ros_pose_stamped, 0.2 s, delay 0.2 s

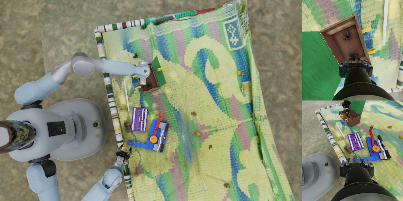R 422 -215 119, 25 43 -87, 84 -55 -3, 55. L 665 308 42, 7 25 -97, -96 26 0, 26. Camera 634 -57 1429, 2 9 -100, 97 -22 0
right_pose: {position: {x: 0.4218, y: -0.2154, z: 0.1185}, orientation: {x: -0.852, y: -0.456, z: -0.220, w: 0.133}}
right_gripper: {position: 0.0546}
left_pose: {position: {x: 0.6651, y: 0.3077, z: 0.0423}, orientation: {x: -0.602, y: 0.788, z: 0.079, w: 0.103}}
left_gripper: {position: 0.0256}

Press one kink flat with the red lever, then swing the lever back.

right_pose: {position: {x: 0.4219, y: -0.2154, z: 0.1186}, orientation: {x: -0.852, y: -0.456, z: -0.221, w: 0.133}}
right_gripper: {position: 0.0554}
left_pose: {position: {x: 0.6646, y: 0.3058, z: 0.0859}, orientation: {x: -0.601, y: 0.789, z: 0.082, w: 0.102}}
left_gripper: {position: 0.0269}
